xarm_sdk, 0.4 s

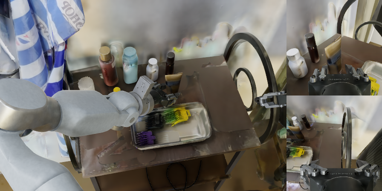R 429 -226 227, 57 8 -82, 13 -99 -1, 102. L 594 10 55, 54 -64 -55, -77 -64 0, 48. Camera -10 184 957, 55 -6 -84, -11 -99 0
right.set_servo_cartesian([428.8, -226.4, 226.6, -179.6, -35.3, 7.3])
right.set_gripper_position(850)
left.set_servo_cartesian([593.7, 10.0, 55.4, -179.9, -56.8, -50.0])
left.set_gripper_position(399)

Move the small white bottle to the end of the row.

left.set_servo_cartesian([582.2, 25.1, 68.6, -179.8, -56.7, -50.0])
left.set_gripper_position(400)
